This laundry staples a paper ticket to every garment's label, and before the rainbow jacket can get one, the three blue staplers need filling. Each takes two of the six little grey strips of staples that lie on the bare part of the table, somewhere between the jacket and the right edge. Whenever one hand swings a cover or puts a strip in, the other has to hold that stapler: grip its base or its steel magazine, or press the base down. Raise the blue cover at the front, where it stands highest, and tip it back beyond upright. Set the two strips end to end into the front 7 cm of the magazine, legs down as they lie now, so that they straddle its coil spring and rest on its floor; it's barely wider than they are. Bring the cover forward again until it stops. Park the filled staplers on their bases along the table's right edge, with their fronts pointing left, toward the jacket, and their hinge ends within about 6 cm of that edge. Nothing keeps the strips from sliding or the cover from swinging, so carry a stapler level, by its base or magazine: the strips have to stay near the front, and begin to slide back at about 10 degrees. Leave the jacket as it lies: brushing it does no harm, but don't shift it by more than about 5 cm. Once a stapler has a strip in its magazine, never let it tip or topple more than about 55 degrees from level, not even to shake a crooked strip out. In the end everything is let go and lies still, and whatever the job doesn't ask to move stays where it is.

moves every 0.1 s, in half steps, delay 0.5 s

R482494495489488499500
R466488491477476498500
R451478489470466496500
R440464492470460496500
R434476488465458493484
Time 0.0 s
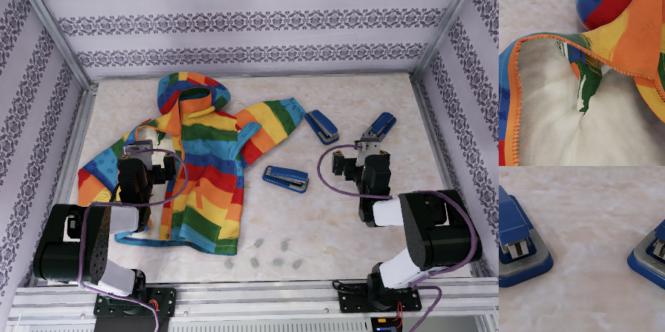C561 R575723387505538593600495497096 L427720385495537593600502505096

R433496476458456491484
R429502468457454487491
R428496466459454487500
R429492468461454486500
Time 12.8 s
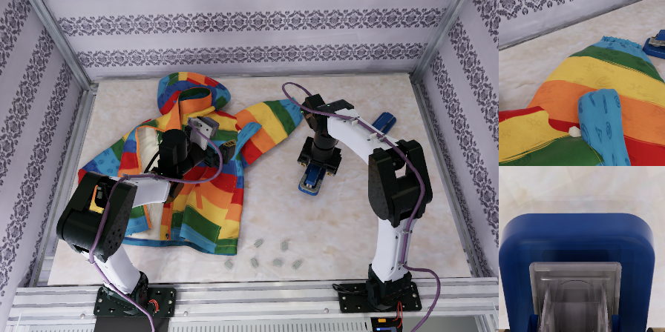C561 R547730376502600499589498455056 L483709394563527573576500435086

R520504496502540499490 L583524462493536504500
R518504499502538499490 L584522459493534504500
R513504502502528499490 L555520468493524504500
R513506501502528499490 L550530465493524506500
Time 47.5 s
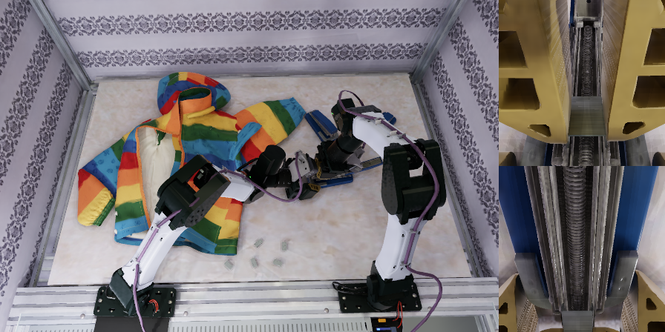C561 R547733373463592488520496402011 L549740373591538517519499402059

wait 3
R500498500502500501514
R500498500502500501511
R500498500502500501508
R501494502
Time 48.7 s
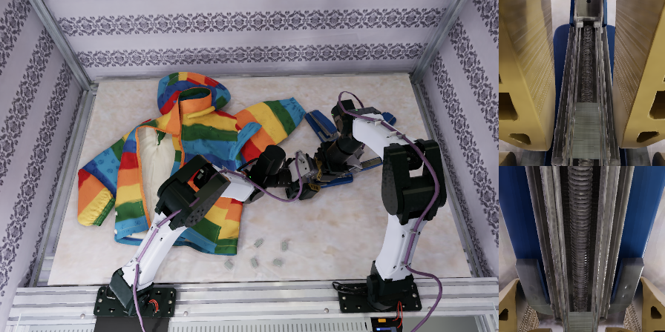C561 R547734373462592490520498402021 L549740373591538517519499402059

R508436500
R519422478511506503500
R529420454523512508500
R529434442524512510500
R525452441529516513500
R514466448531518514500
R507474444531518514500
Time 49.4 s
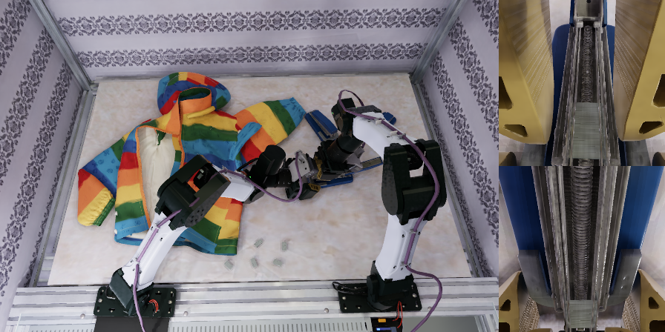C561 R547730373462592491521499402021 L549740373591538517519499402059

R500466448533512513508
R492466450535506513508
R489474455530502510505
R483480455528490502500
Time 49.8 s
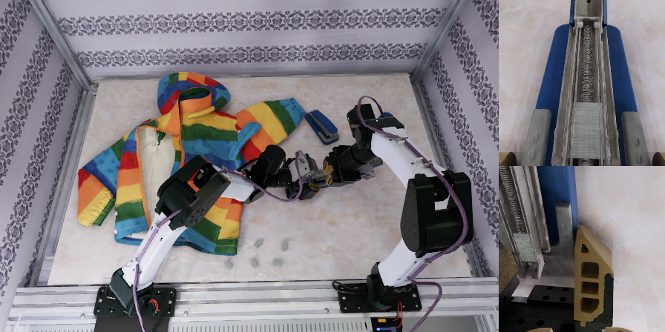C561 R551722359459591503517511402021 L549740373591538517519499402059

R474482453528476496500
R471486450528466490500
R477490448529462485500
R478498446528460482500
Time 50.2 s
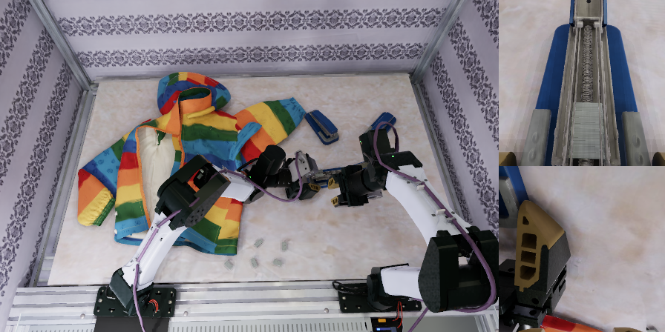C561 R552718347455588517513526404028 L549740373591538517519499402059

R479504441523460479500
R479508441521458477500
R479508448521460477500
R478510452521460477500
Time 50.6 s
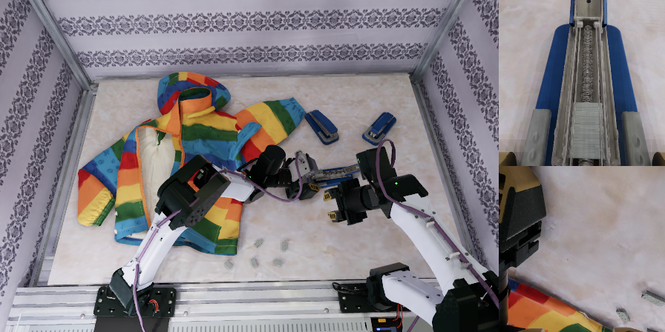C561 R546715338452585521529538412028 L549740373591538517519499402059

R477512455519460478500
R474514460518462476500
R471514465520462476500
R467514470520464474500
